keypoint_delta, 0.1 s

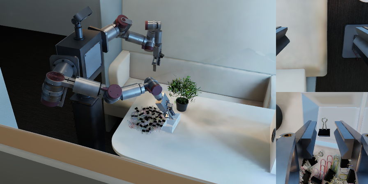R 222 1229 1515, 45 87 19, -30 35 -89, 26. L 142 1158 2011, -2 100 0, -36 -1 -93, 82. Camera 1267, 0 56 83, 100 0 0

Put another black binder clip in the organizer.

R501499498498502495501499503 L500501498500499500500499500
